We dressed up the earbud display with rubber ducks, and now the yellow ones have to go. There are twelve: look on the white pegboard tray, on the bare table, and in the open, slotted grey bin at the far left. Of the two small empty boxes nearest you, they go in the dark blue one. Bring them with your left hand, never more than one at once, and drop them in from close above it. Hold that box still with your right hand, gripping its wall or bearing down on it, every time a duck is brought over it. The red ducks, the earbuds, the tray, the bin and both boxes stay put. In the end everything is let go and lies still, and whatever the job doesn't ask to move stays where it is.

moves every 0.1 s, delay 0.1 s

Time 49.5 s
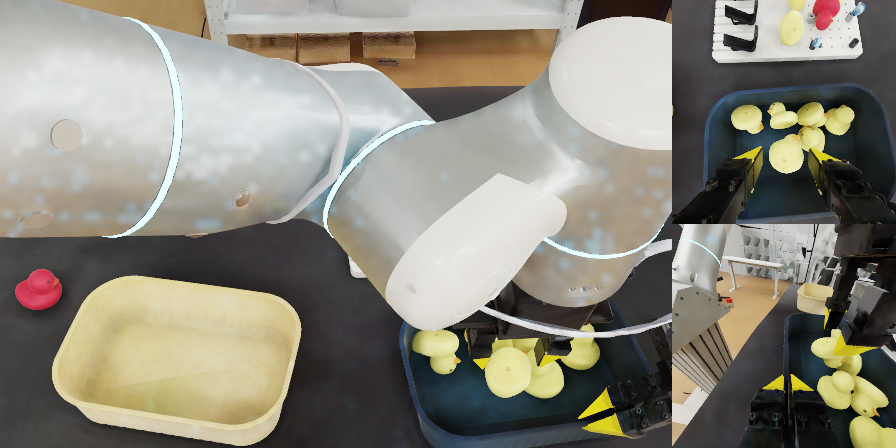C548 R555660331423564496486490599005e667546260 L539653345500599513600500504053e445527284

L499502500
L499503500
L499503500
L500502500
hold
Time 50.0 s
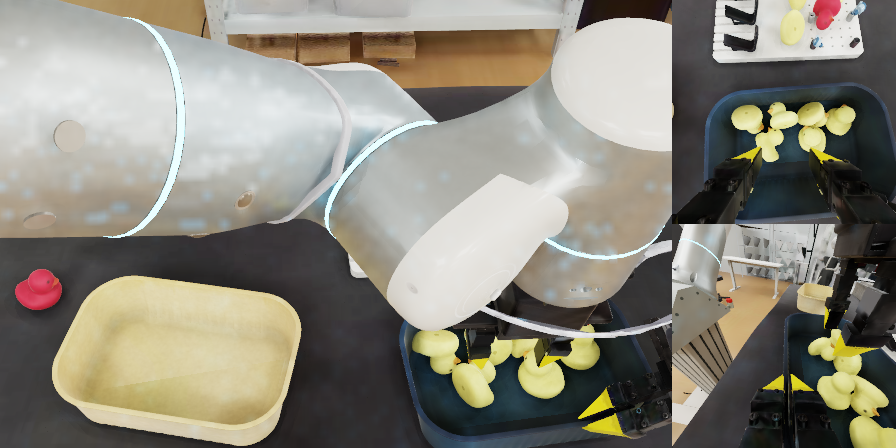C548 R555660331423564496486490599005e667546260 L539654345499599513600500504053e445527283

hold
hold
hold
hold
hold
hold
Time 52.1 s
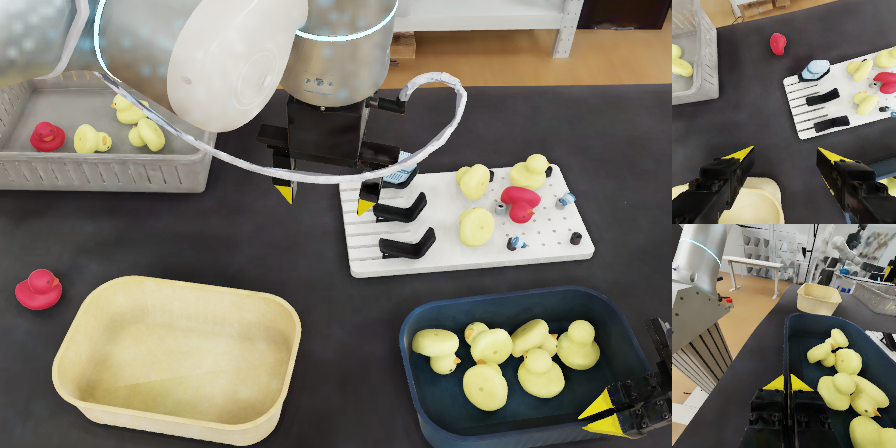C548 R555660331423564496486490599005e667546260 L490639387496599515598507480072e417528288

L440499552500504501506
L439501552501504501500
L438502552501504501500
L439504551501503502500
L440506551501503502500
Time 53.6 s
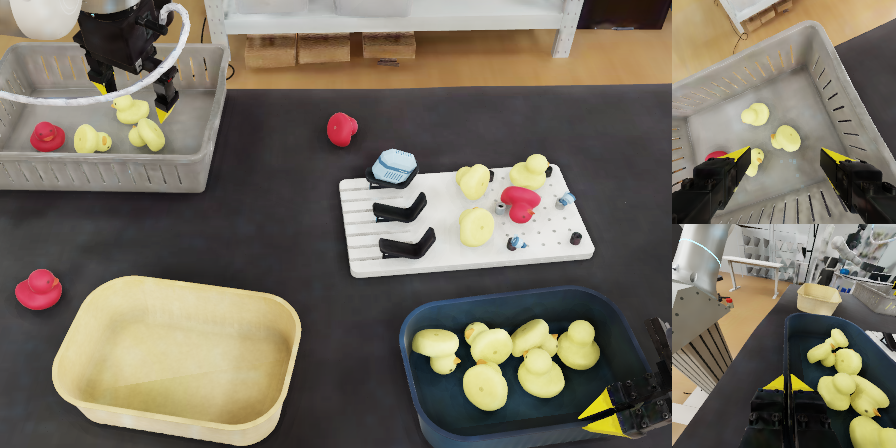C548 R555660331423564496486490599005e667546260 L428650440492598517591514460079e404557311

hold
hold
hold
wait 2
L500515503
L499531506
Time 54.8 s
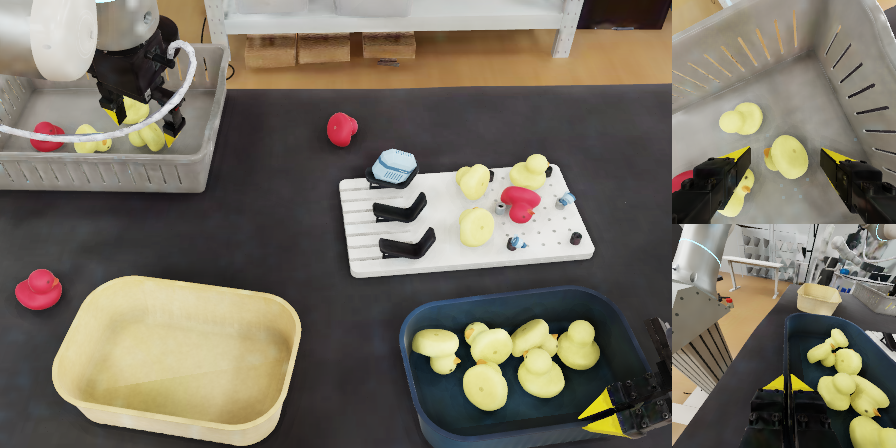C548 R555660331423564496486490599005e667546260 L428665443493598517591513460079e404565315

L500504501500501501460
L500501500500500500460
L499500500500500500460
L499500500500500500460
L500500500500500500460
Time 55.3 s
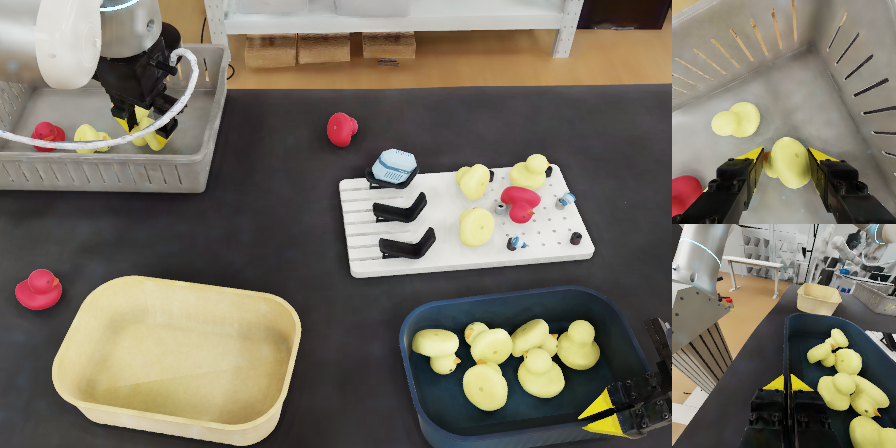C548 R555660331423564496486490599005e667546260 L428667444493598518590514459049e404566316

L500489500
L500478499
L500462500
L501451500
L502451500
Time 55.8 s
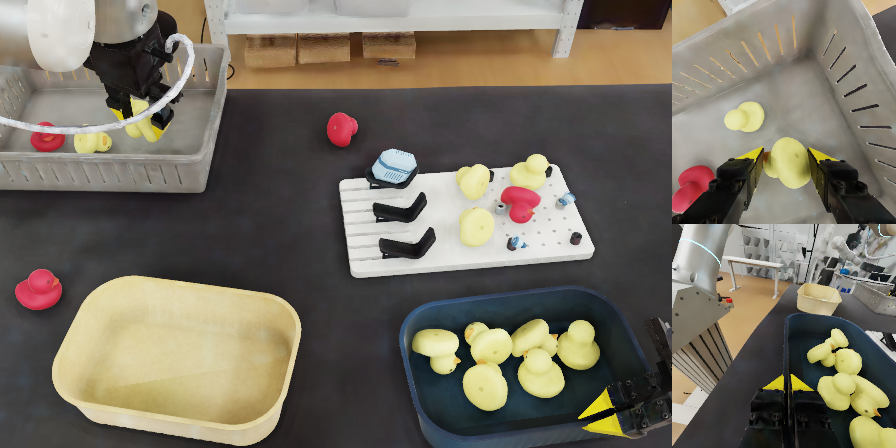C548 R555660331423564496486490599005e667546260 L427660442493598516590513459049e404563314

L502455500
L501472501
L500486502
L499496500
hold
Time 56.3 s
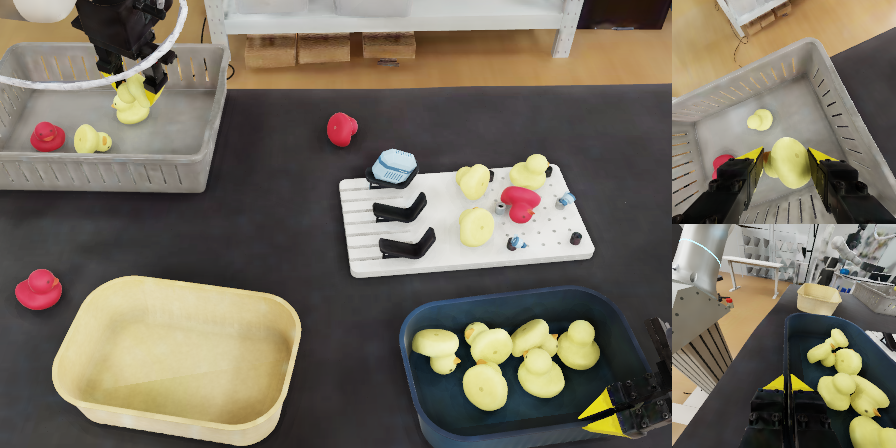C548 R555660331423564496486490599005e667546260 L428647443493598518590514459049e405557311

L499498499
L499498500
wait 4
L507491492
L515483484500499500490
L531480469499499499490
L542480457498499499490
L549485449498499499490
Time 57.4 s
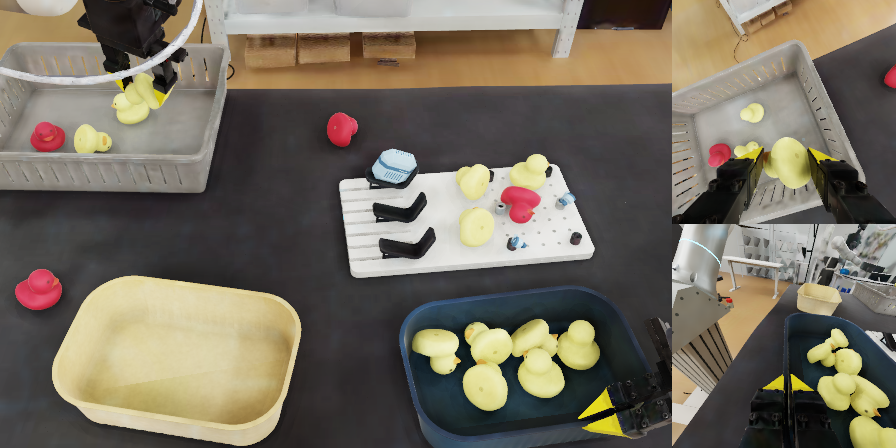C548 R555660331423564496486490599005e667546260 L435642434493598516591513462049e405550306

L551487448498500499490
L551491446498500499490
L551493446498499499490
L551495446497500499490
L551495446497500499490
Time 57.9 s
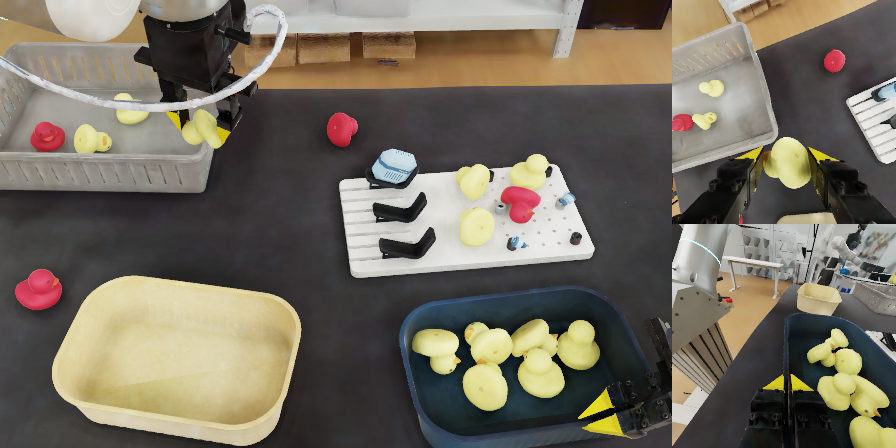C548 R555660331423564496486490599005e667546260 L458638410494599512593510466049e407536296

L552497446498499499490
L554497446498499498490
L554499445497500498490
L553500445497500499490
L553502445498500499490
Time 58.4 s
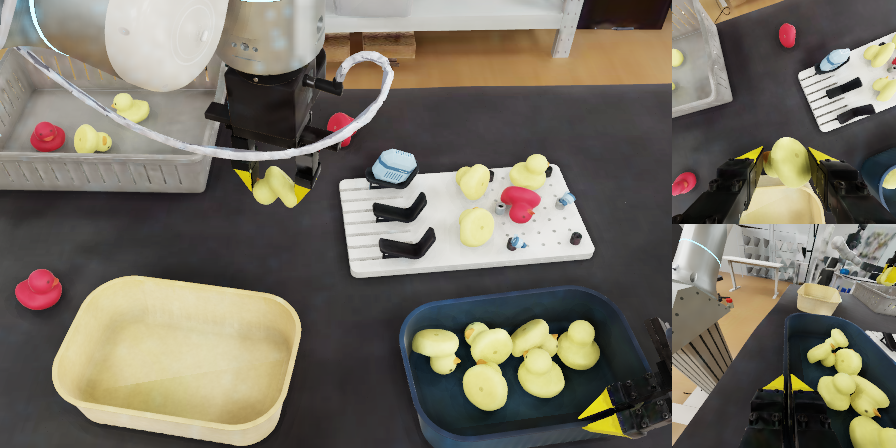C548 R555660331423564496486490599005e667546260 L482638385496600507595506470049e411529288

L554504445498500498490
L553508444497500499490
L553511444497500499490
L553514444497501499490
L552517444497501499490
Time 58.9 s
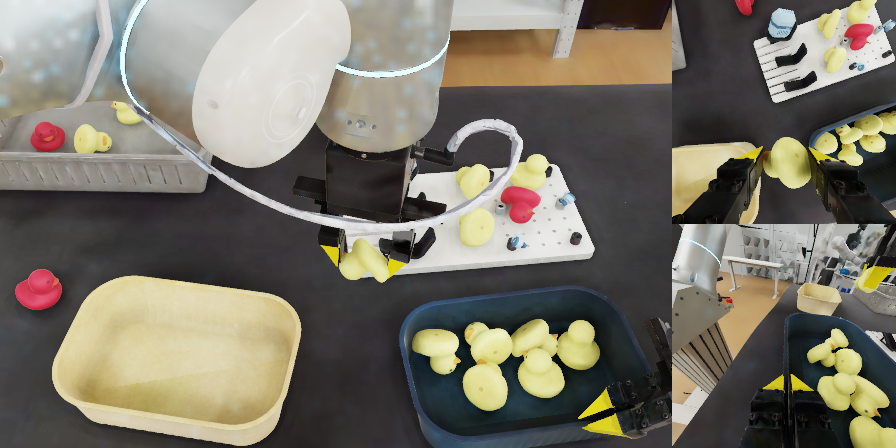C548 R555660331423564496486490599005e667546260 L505640361499600503597502475049e419525285

L546524450
L540530455498501500490
L525530468
L513527481
L505515492499501501515
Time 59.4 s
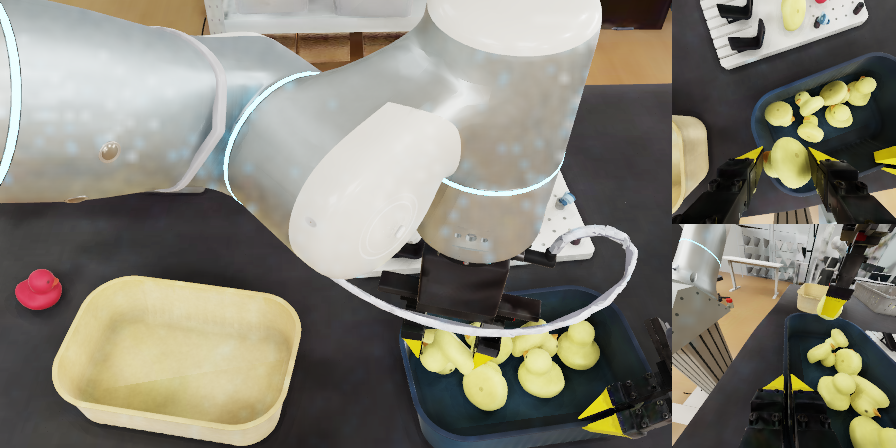C548 R555660331423564496486490599005e667546260 L523650343500600501597500475049e428526285

L501507496499500501515
L500502499499500500512
hold
hold
hold
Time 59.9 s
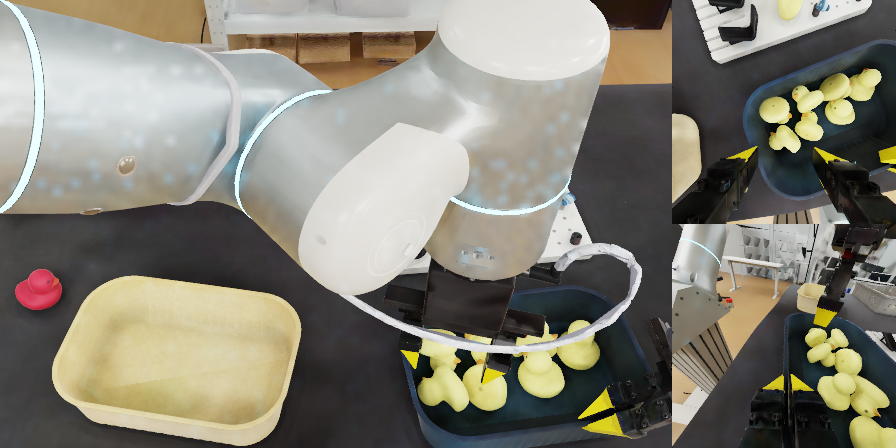C548 R555660331423564496486490599005e667546260 L524652342499600500597501475062e430526286

hold
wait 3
L494492508501499500500
L487483517501498500500
L471479536502495500500
L459479551502492500500
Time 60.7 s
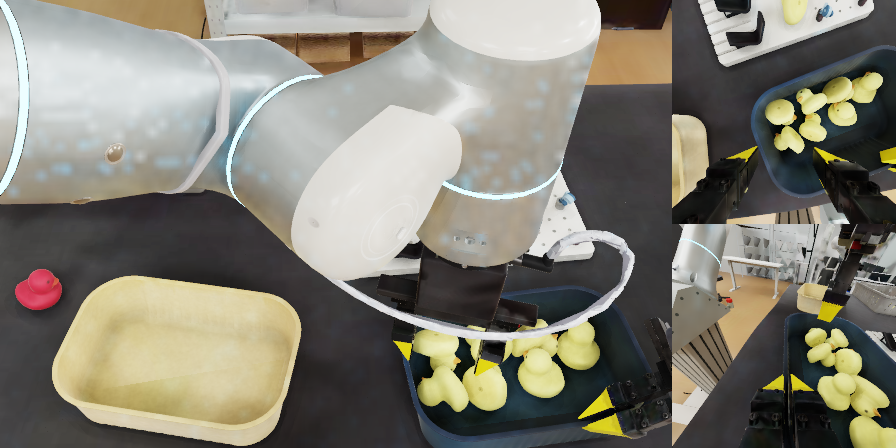C548 R555660331423564496486490599005e667546260 L521650345499600500597501475062e428526286

L449485559502489500500
L446489560503488499500
L444492558503488500506
L442494556502488500506
L442495556502487500506
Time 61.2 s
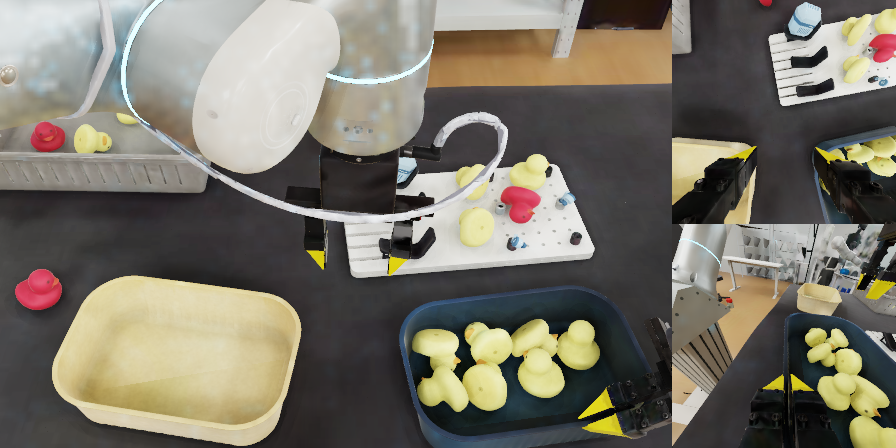C548 R555660331423564496486490599005e667546260 L499644370499600503600501491066e418527287

L441496555503486500500
L440498553503487501505
L439499552502487501500
L438499551502487500505
L437501551503487500500
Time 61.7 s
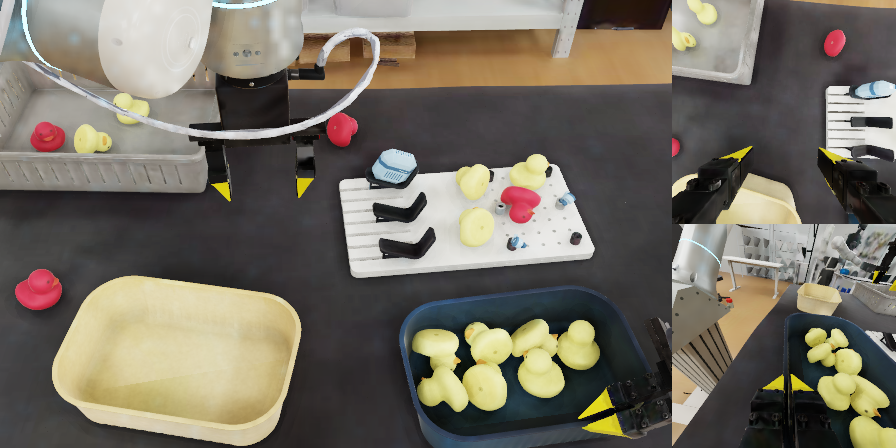C548 R555660331423564496486490599005e667546260 L473642394498600506599502511074e412531291

L437503548503487501500
L436504547502487501500
L436505546502487501500
L435506546502488501500
L434509544502489501500
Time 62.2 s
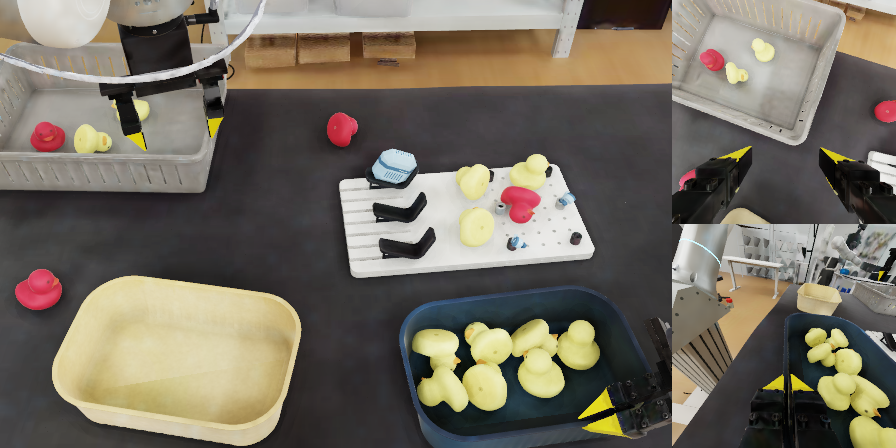C548 R555660331423564496486490599005e667546260 L444642416496599509595501531076e406538297

L434511543502489501500
L435515539502489501500
L438517537502490501500
L452521527500494501500
L466524519500496501500
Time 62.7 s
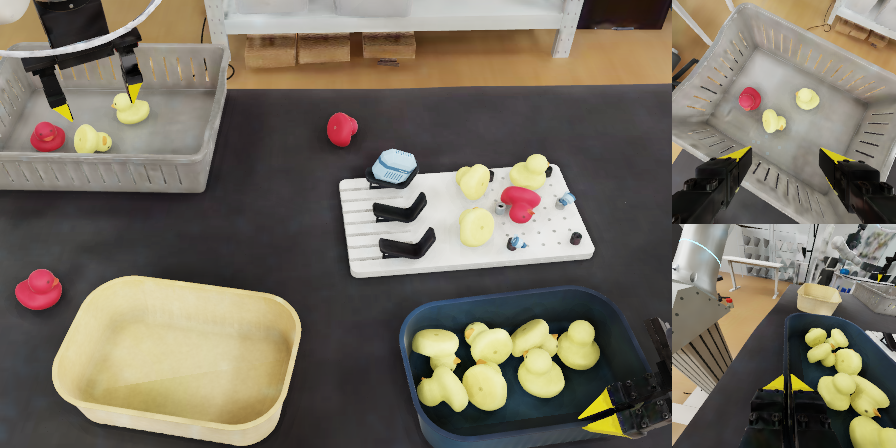C548 R555660331423564496486490599005e667546260 L416646435494599512589500546076e402550306

L484517509
L494509503
L499501501
hold
hold
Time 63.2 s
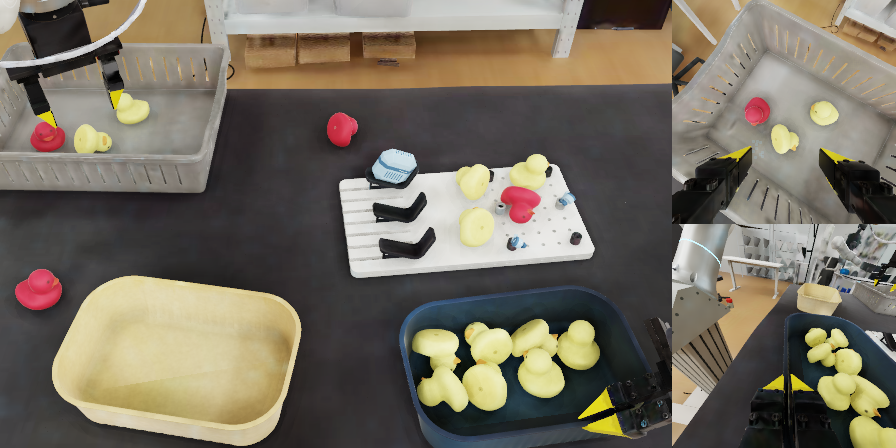C548 R555660331423564496486490599005e667546260 L410651438493599512587501548076e401556309

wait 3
L497516503
L496531505
L496541503
L497542501
L499531501
L500522501
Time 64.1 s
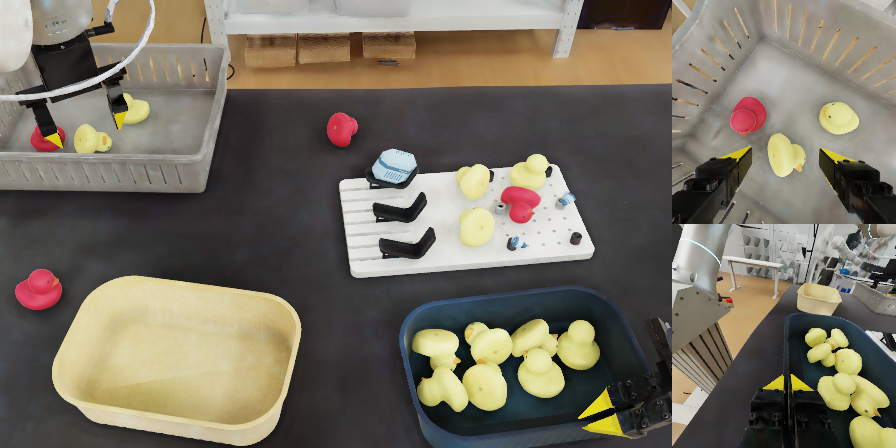C548 R555660331423564496486490599005e667546260 L408664440492599512587501549076e401562312

L501511501500501499460
L501504501500501499460
L501502500500500500460
L500501500500500500460
L501501500500500500460
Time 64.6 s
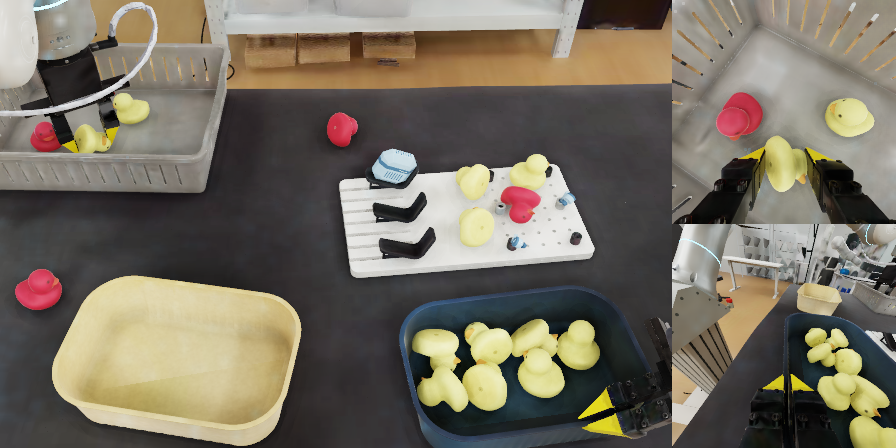C548 R555660331423564496486490599005e667546260 L408668441493599512588500548042e400564314

L501501500500500500460
L501501500500500500460
L501489500
L501478499
L501461500
L500449502
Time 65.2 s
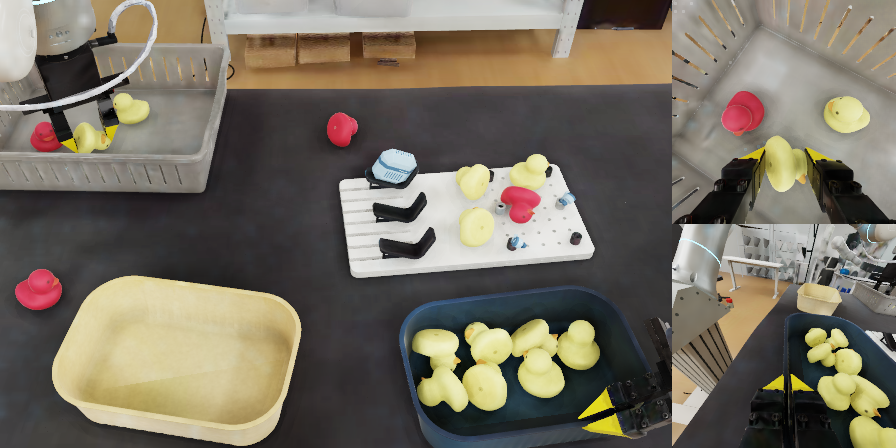C548 R555660331423564496486490599005e667546260 L409664439493599511588501548042e400562313

L500448502
L499452502
L499470501
L498485502
L498495500
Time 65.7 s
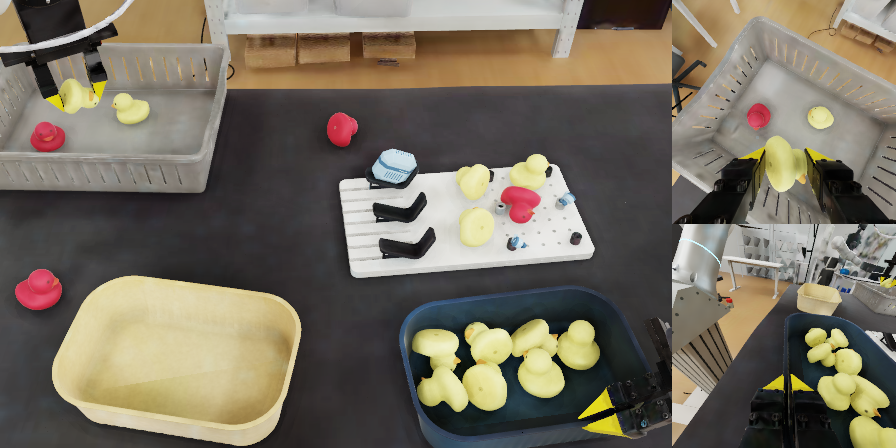C548 R555660331423564496486490599005e667546260 L409647440493599512588500548042e401555309

L498498499
L498498500
L498498500
L499497500
L499498500
hold
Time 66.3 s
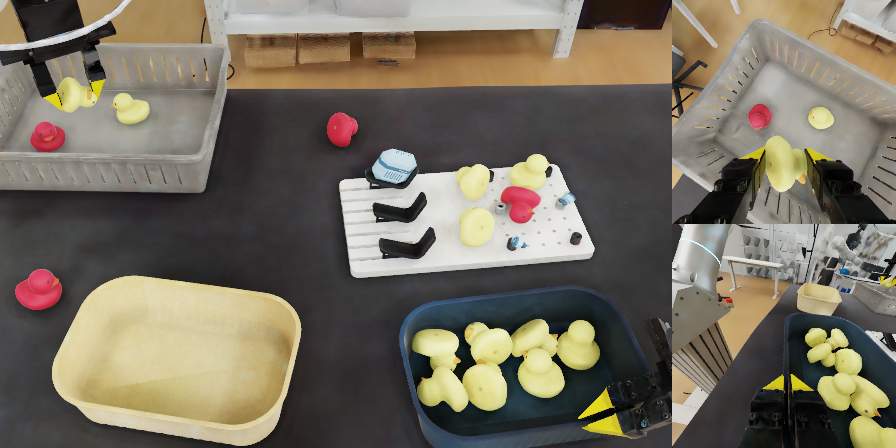C548 R555660331423564496486490599005e667546260 L409647439493599512588500548042e401555309

hold
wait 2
L510492493
L519484486
L537480474
L550481466
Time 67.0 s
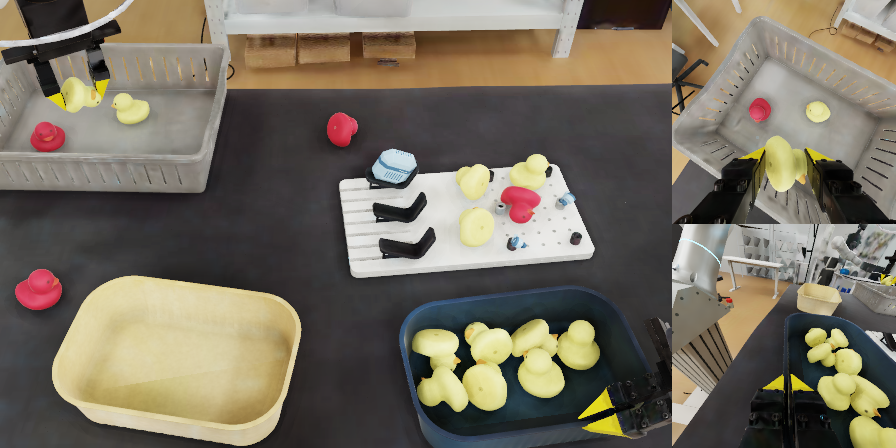C548 R555660331423564496486490599005e667546260 L413644436493599512587501549042e402551306

L559486458
L561489455
L561492454
L561493454
L561494454
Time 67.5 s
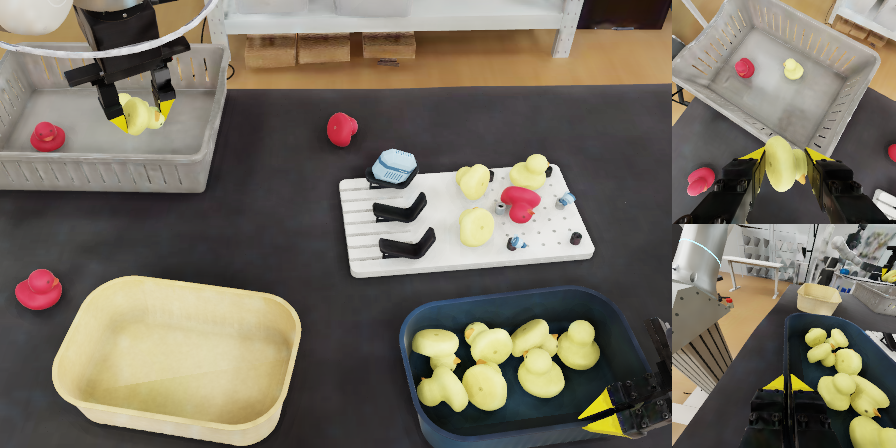C548 R555660331423564496486490599005e667546260 L439639417493599512587500549042e406536295

L561495454
L561496454
L562497454
L563498454
L563499454
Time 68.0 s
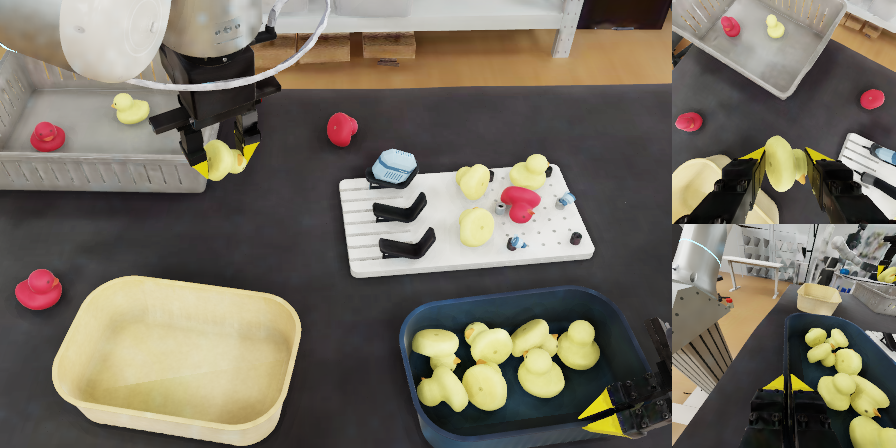C548 R555660331423564496486490599005e667546260 L466638396493599512587500550042e413527287

L564502454
L565503453499503500490
L564505453499503500490
L563505453
L563507452500503501490
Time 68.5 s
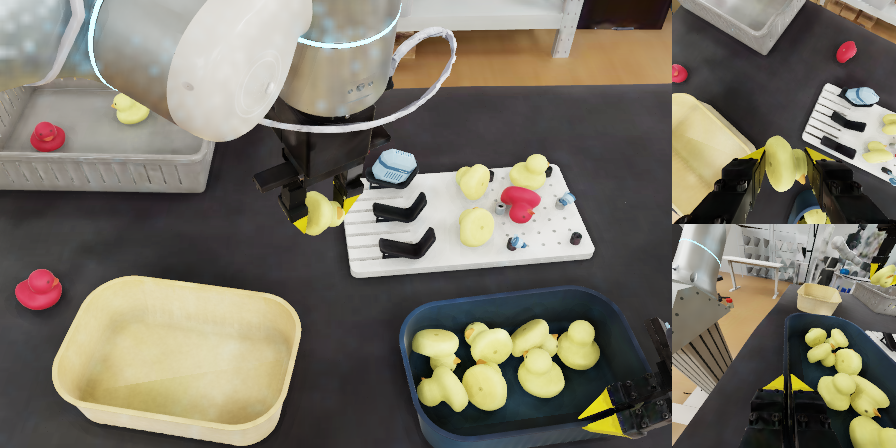C548 R555660331423564496486490599005e667546260 L494638376493599511587500550042e423523282

L564508452500503501490
L564510452500503501490
L563512453500503501490
L561515453
L561518453
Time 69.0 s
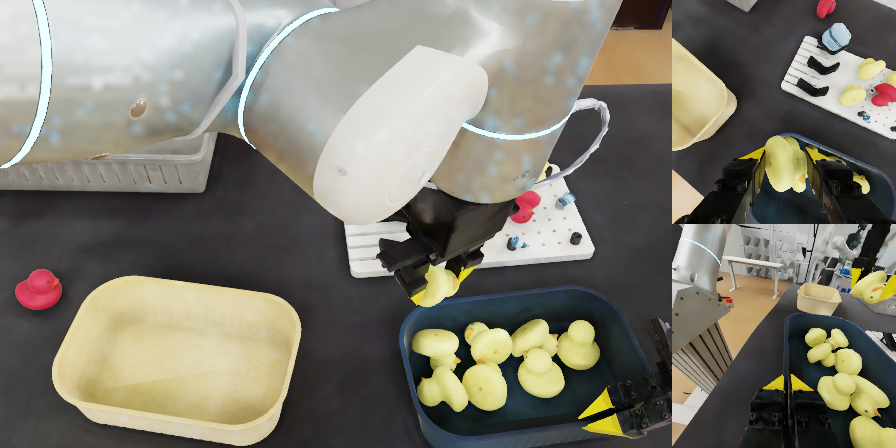C548 R555660331423564496486490599005e667546260 L522641356493599512587500550042e438522278

L554524457
L549529461
L531529474
L518527484
L507515493500501500515
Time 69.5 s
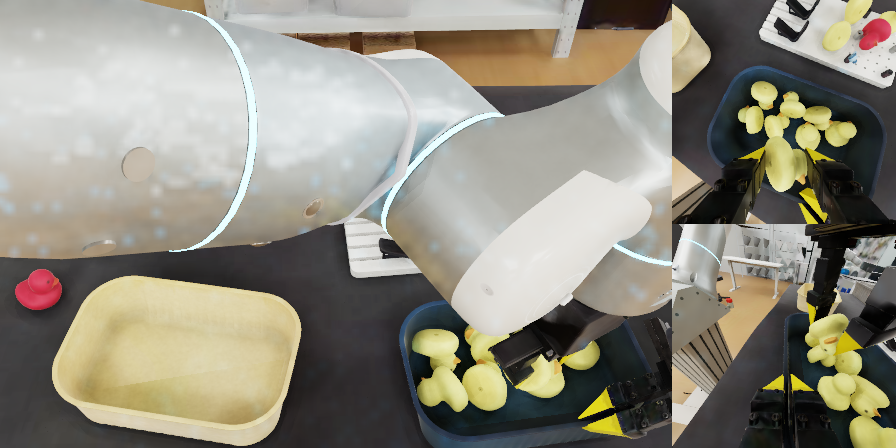C548 R555660331423564496486490599005e667546260 L543652340493599512588500548042e453526277

L502506497500500500515
L501502499500500500512
hold
hold
hold
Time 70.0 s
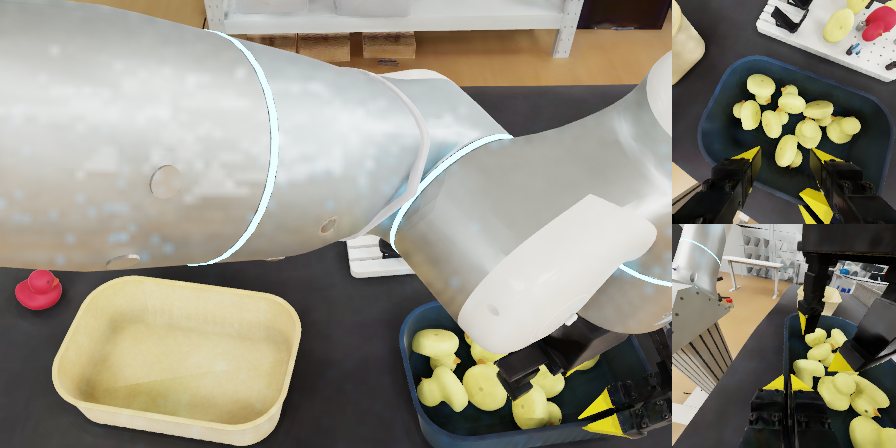C548 R555660331423564496486490599005e667546260 L544654339493599512588500548055e455527277

hold
hold
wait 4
L493490506
L485479512500501500500
L469473528501504500500
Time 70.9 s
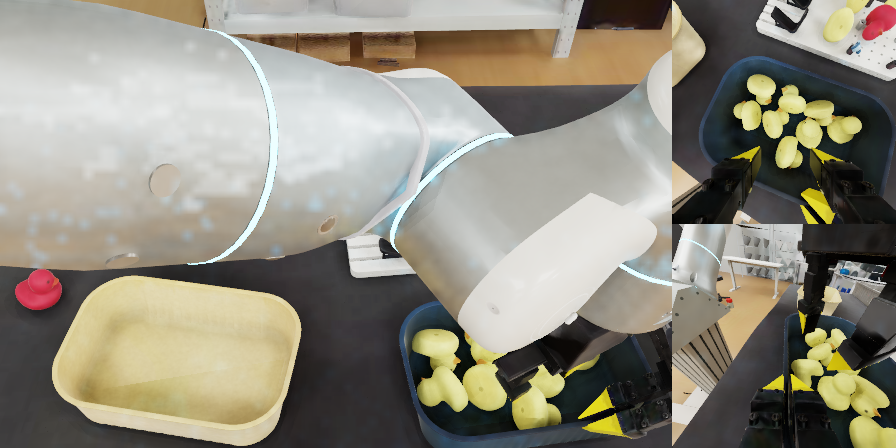C548 R555660331423564496486490599005e667546260 L543653340493599512589501546055e453526278

L455473541503505499500
L444480548503505499500
L440485550502505499500
L440489549502505500506
L440491550503506500506
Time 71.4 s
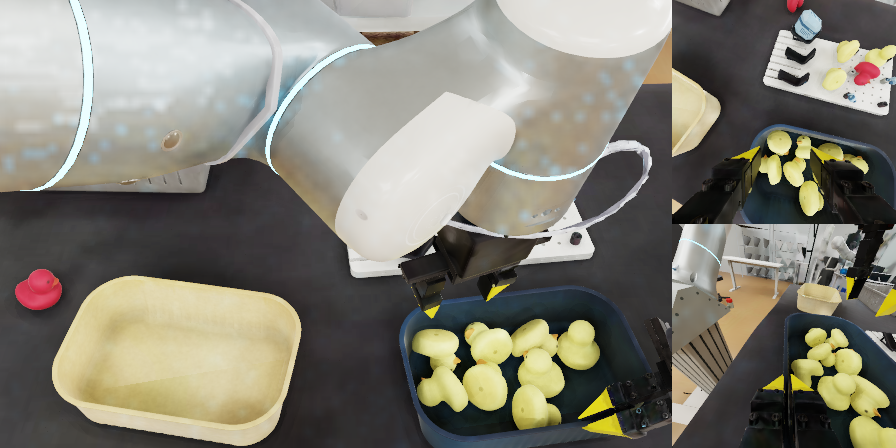C548 R555660331423564496486490599005e667546260 L523643358495598517594499533057e438523279

L440493549503507499506
L439494549503507499500
L437496549503507499505
L438497549503507499500
L437498550503507499506
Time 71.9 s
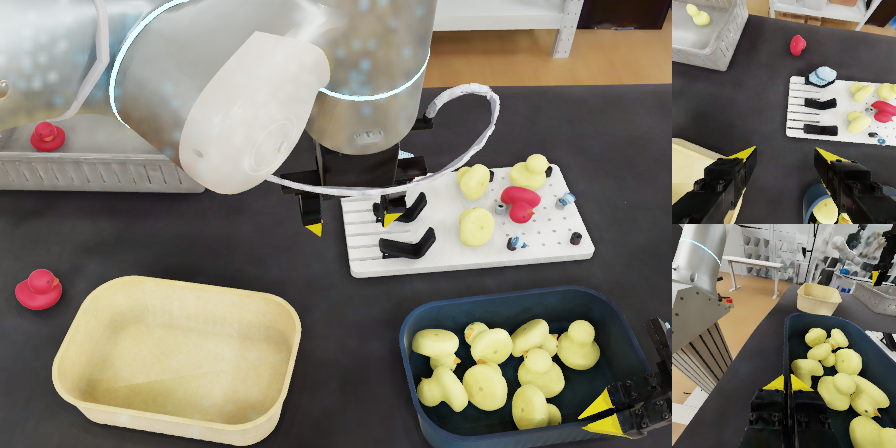C548 R555660331423564496486490599005e667546260 L497640381498597524599498514066e420525284

L437499550503507500500
L438500550503507500506
L440500549503507499500
L440501549503507499500
L439502550503507499500
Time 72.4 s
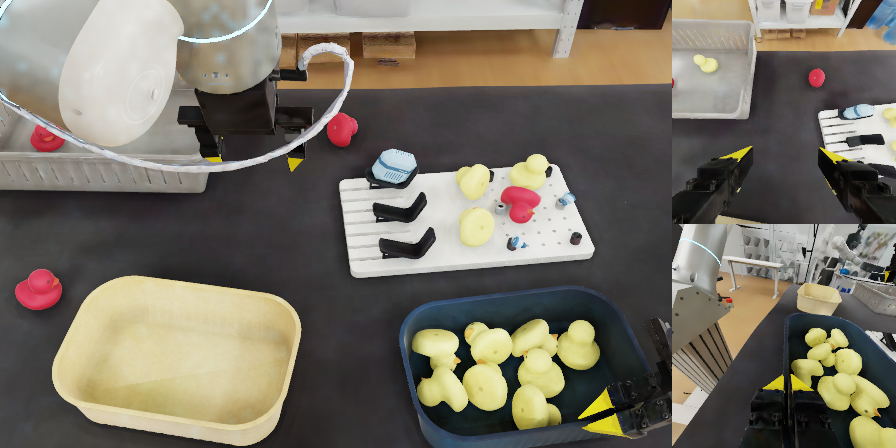C548 R555660331423564496486490599005e667546260 L470640404503595530600499494074e405531290

L439504550503507499500
L439505550503507499500
L440507549503507499500
L440507549503506499500
L441511549503505499500
